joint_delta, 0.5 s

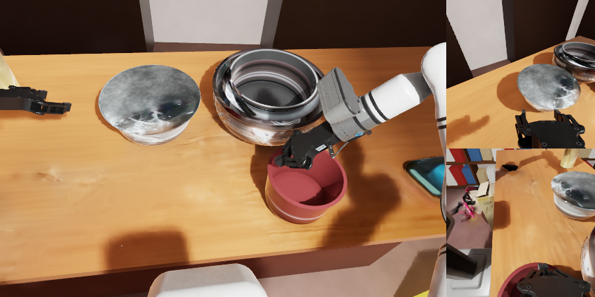R joints 58 65 -87 -57 -79 -106 119, 390 -158 158, 4 60 -80, 100 -5 1, 4. L joints -45 -68 50 71 110 103 -153, 497 312 226, 65 -41 -64, -53 -85 0, 62. Camera 17 18 686, 61 -8 -79, -5 -100 6

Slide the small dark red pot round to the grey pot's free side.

R561461480713481401279499
